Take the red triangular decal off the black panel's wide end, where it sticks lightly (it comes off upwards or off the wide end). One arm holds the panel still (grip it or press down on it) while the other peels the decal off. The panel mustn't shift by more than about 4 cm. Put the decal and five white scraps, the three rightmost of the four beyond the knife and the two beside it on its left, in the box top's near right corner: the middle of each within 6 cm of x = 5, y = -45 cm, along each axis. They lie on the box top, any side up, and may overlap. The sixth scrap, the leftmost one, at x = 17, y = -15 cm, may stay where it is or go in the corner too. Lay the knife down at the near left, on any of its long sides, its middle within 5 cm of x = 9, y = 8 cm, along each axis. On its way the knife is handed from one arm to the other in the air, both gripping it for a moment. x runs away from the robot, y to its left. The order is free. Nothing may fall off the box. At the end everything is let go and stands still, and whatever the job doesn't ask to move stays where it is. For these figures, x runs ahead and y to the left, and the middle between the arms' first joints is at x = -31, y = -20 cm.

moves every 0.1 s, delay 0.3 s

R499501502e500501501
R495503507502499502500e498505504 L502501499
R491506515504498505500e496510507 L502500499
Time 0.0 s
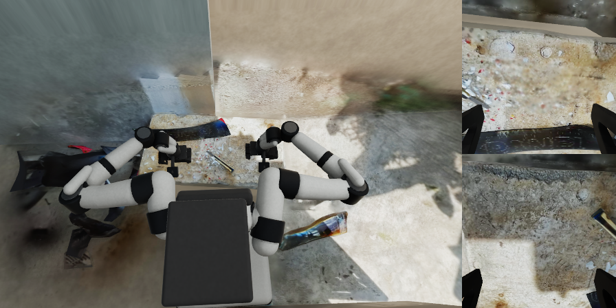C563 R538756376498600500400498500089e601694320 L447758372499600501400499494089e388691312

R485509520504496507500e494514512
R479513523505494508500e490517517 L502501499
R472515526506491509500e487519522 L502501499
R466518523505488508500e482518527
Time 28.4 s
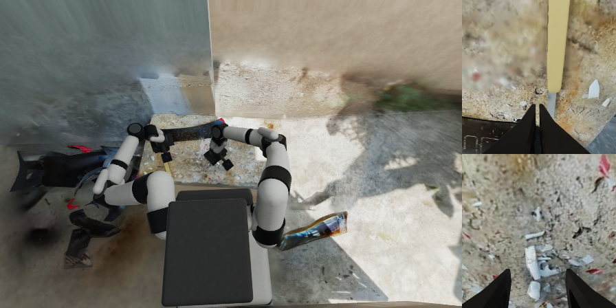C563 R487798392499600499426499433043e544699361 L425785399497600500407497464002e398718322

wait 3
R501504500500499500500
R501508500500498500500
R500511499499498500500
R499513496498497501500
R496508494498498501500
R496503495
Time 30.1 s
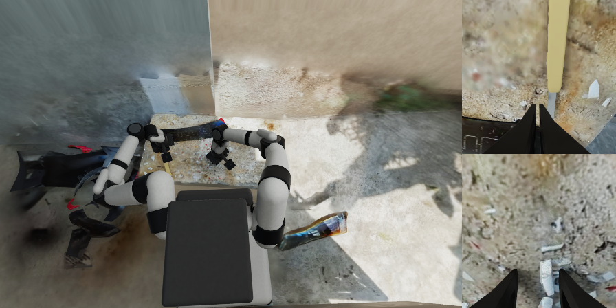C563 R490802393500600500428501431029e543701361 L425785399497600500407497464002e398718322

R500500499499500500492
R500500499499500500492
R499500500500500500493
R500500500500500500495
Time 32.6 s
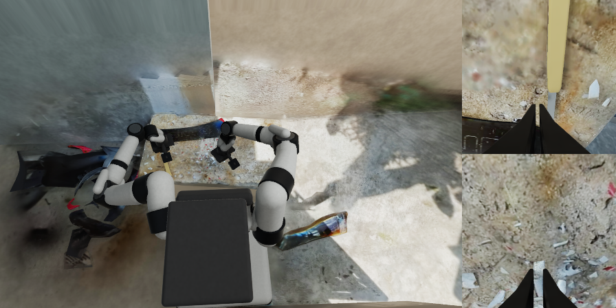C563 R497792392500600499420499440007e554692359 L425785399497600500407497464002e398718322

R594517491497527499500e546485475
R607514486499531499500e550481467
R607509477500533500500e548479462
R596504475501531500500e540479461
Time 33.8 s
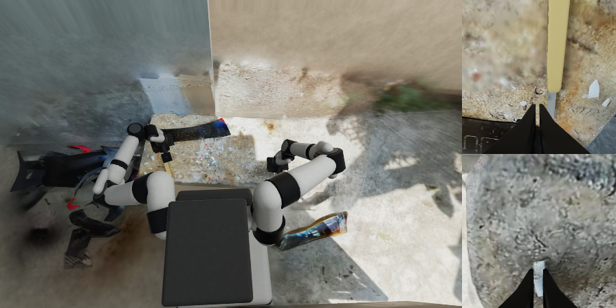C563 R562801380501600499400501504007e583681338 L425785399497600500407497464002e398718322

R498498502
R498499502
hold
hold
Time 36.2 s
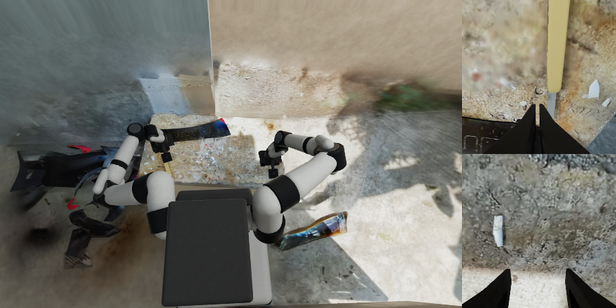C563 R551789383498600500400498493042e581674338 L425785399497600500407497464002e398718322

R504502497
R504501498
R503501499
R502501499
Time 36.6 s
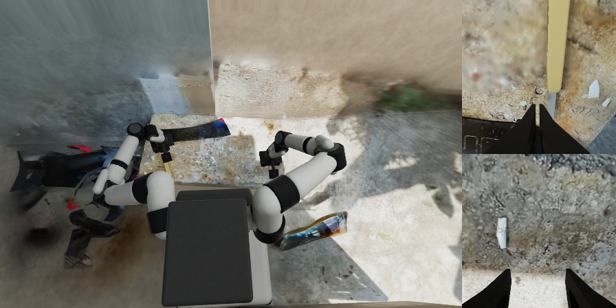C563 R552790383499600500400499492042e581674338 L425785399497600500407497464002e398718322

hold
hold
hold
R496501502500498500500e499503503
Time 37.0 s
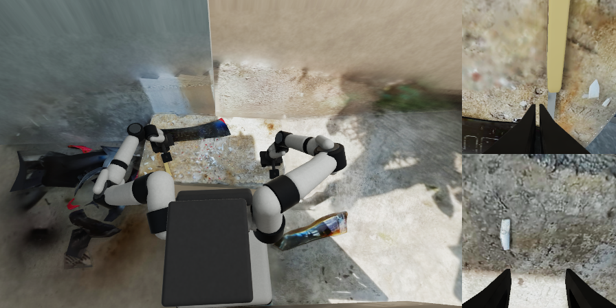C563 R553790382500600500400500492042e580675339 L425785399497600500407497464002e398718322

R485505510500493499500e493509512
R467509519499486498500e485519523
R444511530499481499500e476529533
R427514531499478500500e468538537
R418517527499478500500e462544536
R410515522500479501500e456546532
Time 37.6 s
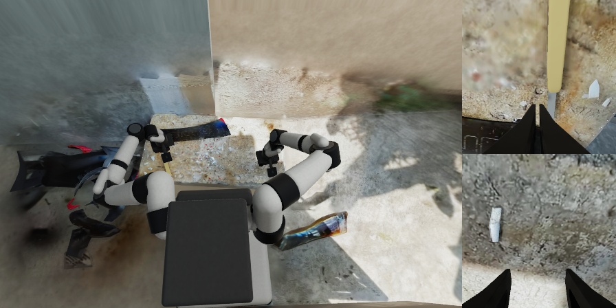C563 R544793389504600499403504477042e575682345 L425785399497600500407497464003e398718322

R407511516500482502500e453546526
R410507510499485503500e452543519
R419504504499488504500e454537513
R432501499499491505500e461529507
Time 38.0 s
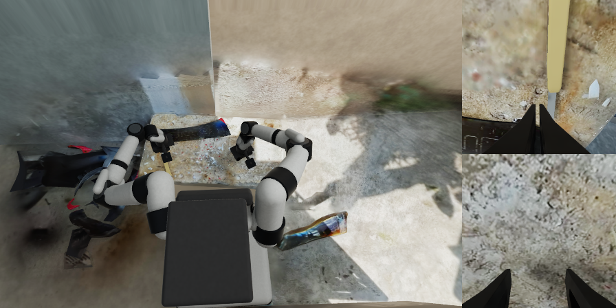C563 R512798398506600501413505450042e560698356 L425785399497600500407497464003e398718322

R448499497498494504500e469521504
R468498498498497503500e480513502
R486499498e492505500
R496499500
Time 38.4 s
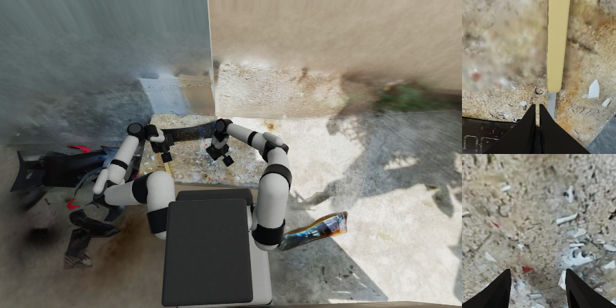C563 R486799399501600500421501439042e545710360 L425785399497600500407497464003e398718322

R499499501
R498499501
R498498501
R498498501
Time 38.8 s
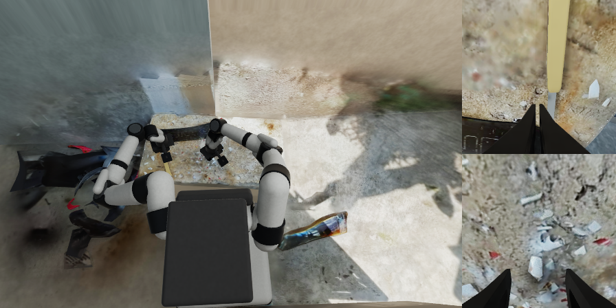C563 R483799398500600499421499438042e541712360 L425785399497600500407497464003e398718322

R499499501
R499499501
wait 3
R500503500
R500508501
R500511500
R498511498
R497506498
R497502498
R496500498500500500495
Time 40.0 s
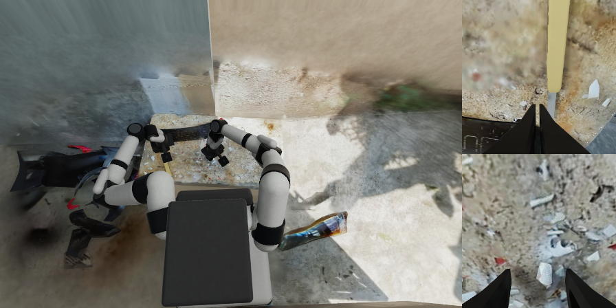C563 R484802399500600499421500439042e541713360 L425785399497600500407497464003e398718322

R497500498500500500495
R497501498500500500492
R497501498500500501492
R497500498500500501492
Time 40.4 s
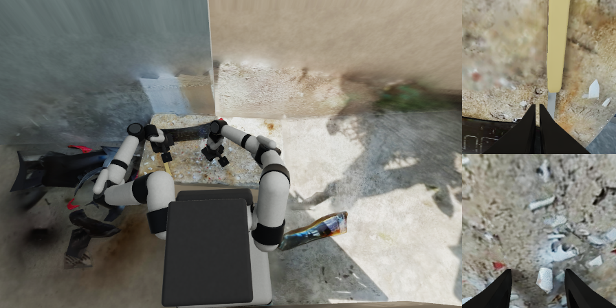C563 R484802399501600500421501438038e540714360 L425785399497600500407497464003e398718322

R499500499500500500492
R499500500500500500492
R500500500500500500492
R500500500500500500492
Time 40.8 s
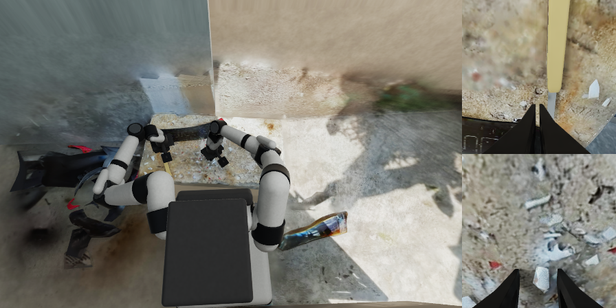C563 R483802399500600500421500439026e540714360 L425785399497600500407497464003e398718322

R500500500500500500492
R500500500500500500493
R501500500500500500495
R500500500500500500495
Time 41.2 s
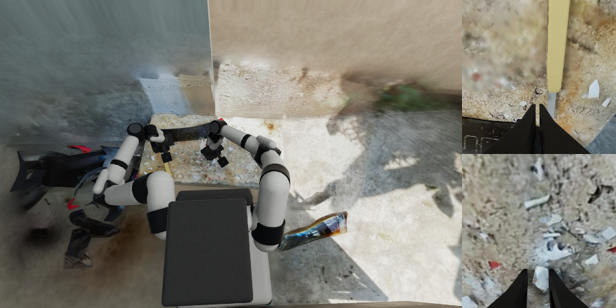C563 R483802399500600500421500439013e540714360 L425785399497600500407497464003e398718322

R499500500500500500495
R500500500500500500495
R500500500500500500495
R501494500500500500506
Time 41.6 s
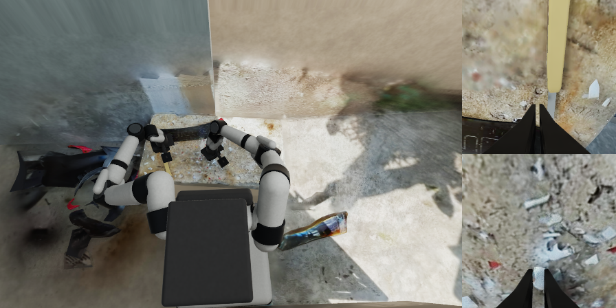C563 R483802399500600500421500439008e540714360 L425785399497600500407497464003e398718322

R502487500
R512479498500507500500
R523476497501514499500e534476498
R532476497501518498500e539473495
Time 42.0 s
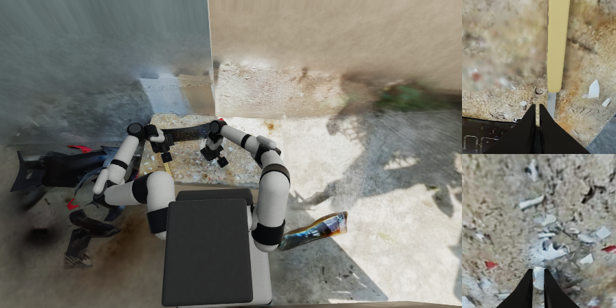C563 R482799397499600498420498440009e544711359 L425785399497600500407497464003e398718322

R533476498501518498500
R521484502501511498500
R511495502501503498500
hold
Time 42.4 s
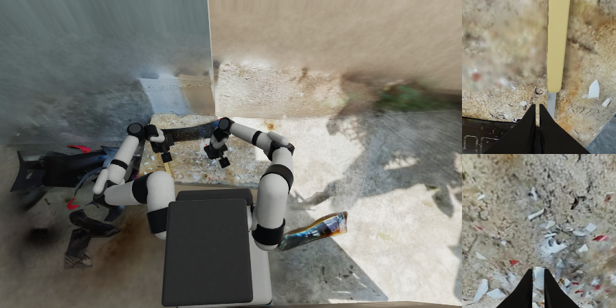C563 R490791396498600499409498458009e553706359 L425785399497600500407497464003e398718322

hold
hold
hold
R508503499500502500500e504498498
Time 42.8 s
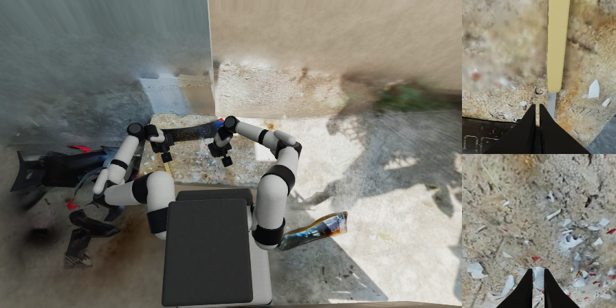C563 R493790396500600499408500461009e558702357 L425785399497600500407497464003e398718322

R531511496499506499500e516492493
R563519491498512498500e531483485
R592523486499517497500e543475476
R606520480500520497500e547469468
R606513474501521499500e544467463
R594505473503520500500e538468461
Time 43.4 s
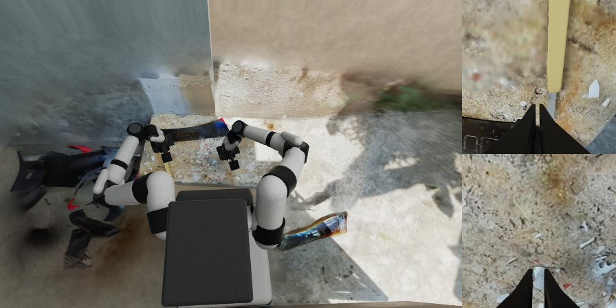C563 R513797392501600497403500474009e567697352 L425785399497600500407497464003e398718322

R575499475504517500500e528473465
R546496485503510501500e516482477
R517496496502503501500e506492491
R501497503
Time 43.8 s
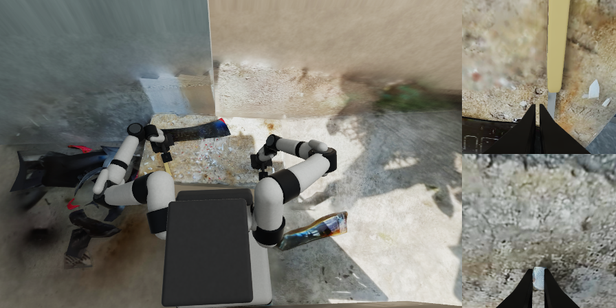C563 R551802381501600498400501503009e581687341 L425785399497600500407497464003e398718322

R498497504
R499498503
R500498503
R500498503
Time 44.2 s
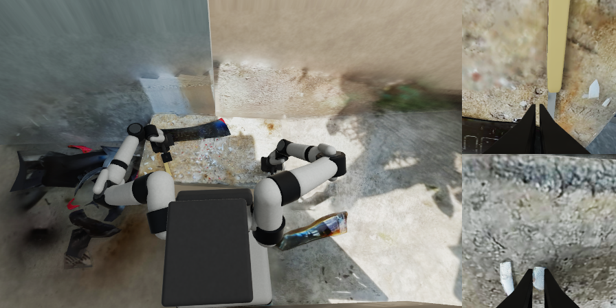C563 R555801379500600499400500506009e585684337 L425785399497600500407497464003e398718322

R499499502
hold
hold
R500500500500500500514
R500500500500500500514
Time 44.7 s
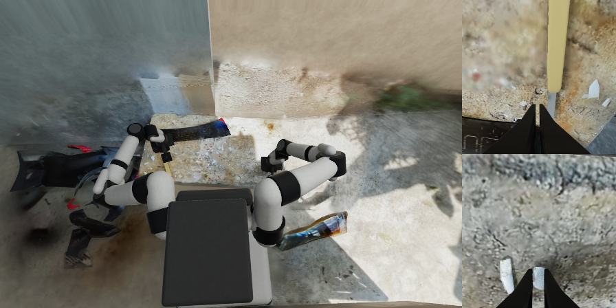C563 R555801380500600499400500505009e585684337 L425785399497600500407497464003e398718322

R500500500500500500510
hold
hold
hold
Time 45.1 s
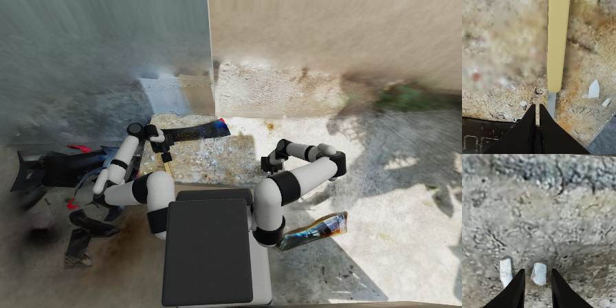C563 R555801380500600499400500505021e585683337 L425785399497600500407497464003e398718322

hold
R499493501
R498487501
R487475508500502500540
R478468514499504499540
R482477512499502500540
R492491507500500501535
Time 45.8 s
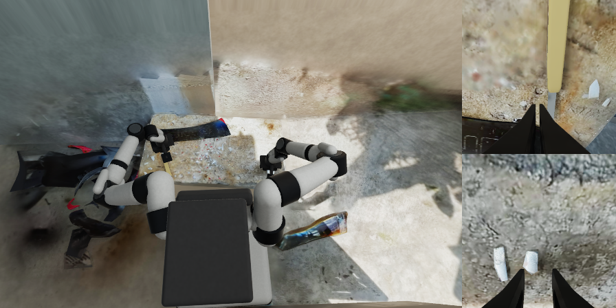C563 R553796381500600500400500506035e584681337 L425785399497600500407497464003e398718322

R500501497499500500523
R501502495498501500509
R502503495
R501502496
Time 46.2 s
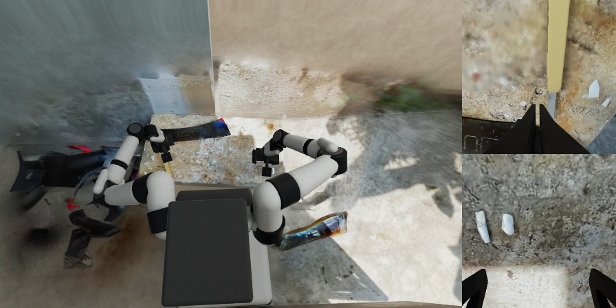C563 R547789386500600501400500507088e584678337 L425785399497600500407497464003e398718322

R500502496
R501502497
R501501498
hold
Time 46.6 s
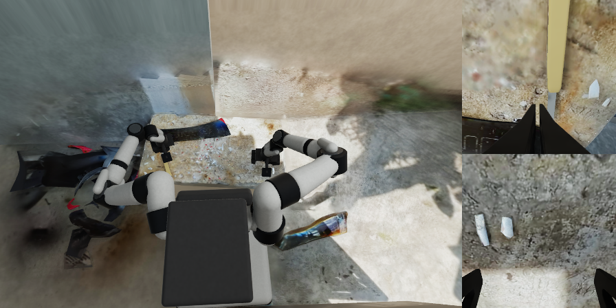C563 R547790385499600500400499507088e584678337 L425785399497600500407497464003e398718322

hold
hold
R498501505501499499500e499503503
R489504516502498498500e495510511
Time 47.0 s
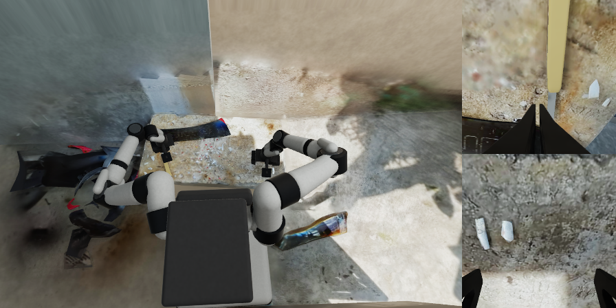C563 R547790384499600500400499507088e583680338 L425785399497600500407497464003e398718322

R474507531503496497500e488521521
R455508544504494498500e480531530
R443511546503494499500e474540532
R436513542502497499500e469546531
R431512537502500501500e465548527
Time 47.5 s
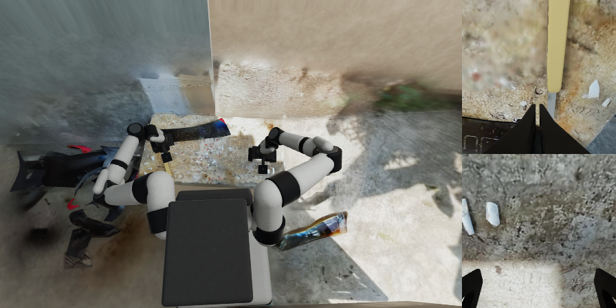C563 R539792395503600503400503505088e579687343 L425785399497600500407497464003e398718322

R431511528500501503500e463546521
R440510520498503503500e464542515
R450509512496504503500e467536510
R461507506496504503500e474528506
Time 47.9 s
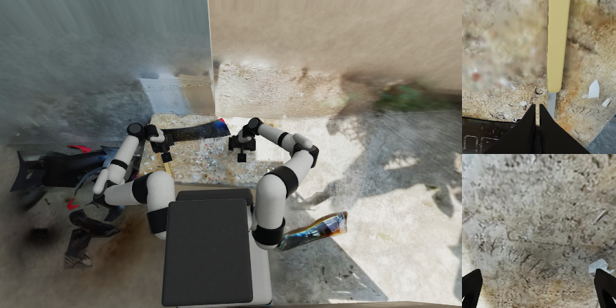C563 R514796410503600505400503505088e567703353 L425785399497600500407497464003e398718322

R476505503498502502500e484517503
R490502501e493507501
R498500502
R501499504
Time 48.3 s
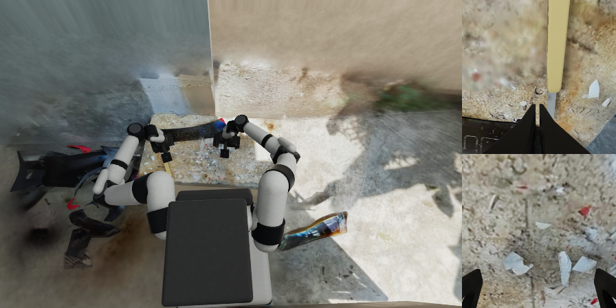C563 R499798412500600499401500511088e557714356 L425785399497600500407497464003e398718322

R500498504
R501499504
R501499504
R501499503
hold
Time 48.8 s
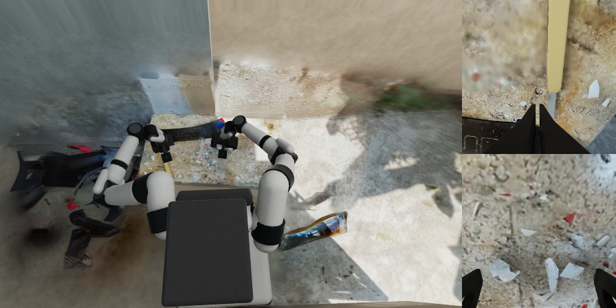C563 R498799412500600499401500510088e555715356 L425785399497600500407497464003e398718322

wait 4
R500504501500498500500
R499508501500496500500
R497510500500495501500
R495510499499495502500
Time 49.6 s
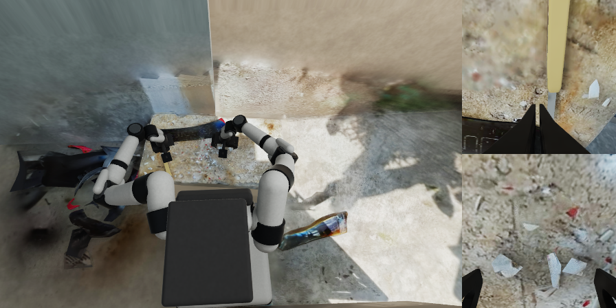C563 R499799413501600500400501510088e555715356 L425785399497600500407497464003e398718322

R496505500499497501500
R497501499
R497500499500499501495
R498501499500499501495
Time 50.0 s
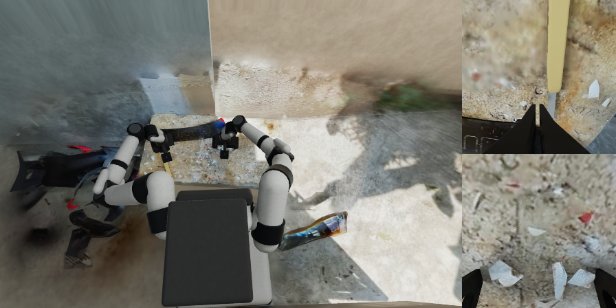C563 R499802414500600499400500504088e552716357 L425785399497600500407497464003e398718322

R498500499500499500495
R498500498500500500495
R498500499500500501495
R500500500500500500495
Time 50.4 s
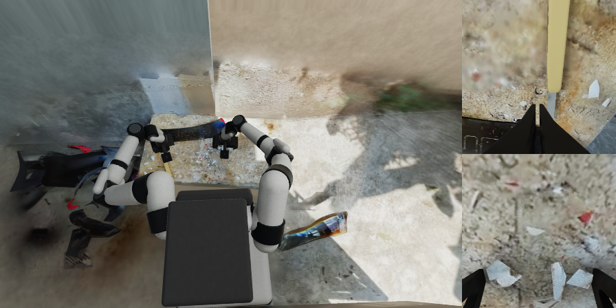C563 R499802414500600499400500504083e552716357 L425785399497600500407497464003e398718322

R499501499500500500495
R499500499500500500495
R500500500500500500495
R500500500500500500495
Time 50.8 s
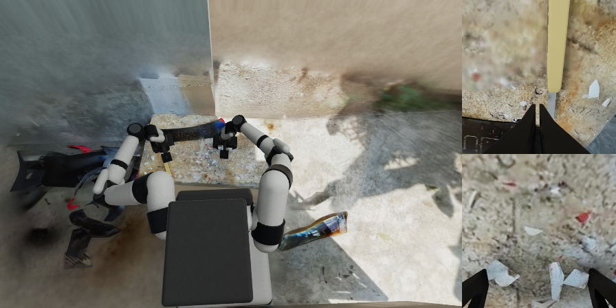C563 R499802414500600500400500504075e552716357 L425785399497600500407497464003e398718322

R500500500500500500495
R500500500500500500495
R500500500500500500495
R500500500500500500495
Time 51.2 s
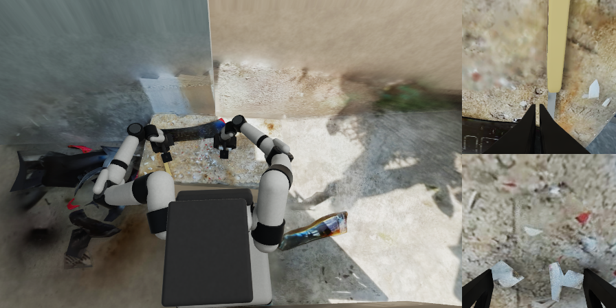C563 R499802414500600500400500504068e552716357 L425785399497600500407497464003e398718322

R500500500500500500495
R500500500500500500495
R500500500500500500495
R500500500500500500495
